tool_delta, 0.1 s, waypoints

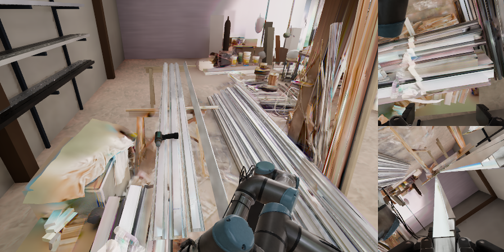R 195 903 611, -1 -12 99, -81 -59 -7, 28. L -53 667 303, -49 86 12, -21 2 -98, 88. Camera 1855, 0 49 87, 100 0 0

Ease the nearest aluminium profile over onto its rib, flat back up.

R502482500507499549472
